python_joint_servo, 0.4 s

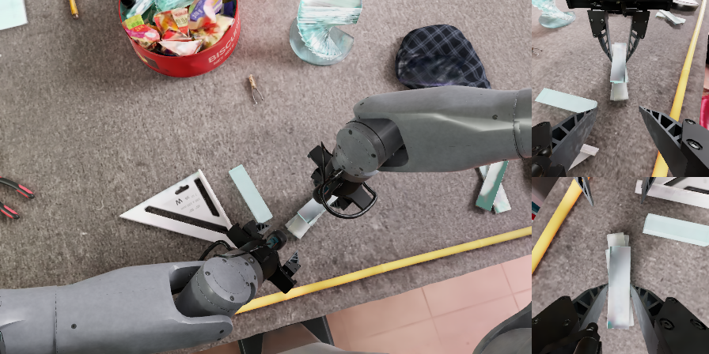R joints -2 -42 -41 -104 21 15 39, 290 -142 37, -11 23 -97, 89 45 0, 31. L joints 29 -48 29 -124 -74 22 38, 228 -32 50, 29 -50 -81, -86 -50 0, 64. Camera 148 17 945, 22 -6 -97, -27 -96 0
right.servo_j([-0.036, -0.733, -0.721, -1.820, 0.375, 0.257, 0.688])
right.gripper.move(0.031)
left.servo_j([0.510, -0.845, 0.501, -2.164, -1.300, 0.380, 0.664])
left.gripper.move(0.064)

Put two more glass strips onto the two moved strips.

right.servo_j([-0.072, -0.785, -0.707, -1.847, 0.399, 0.324, 0.643])
right.gripper.move(0.000)
left.gripper.move(0.065)
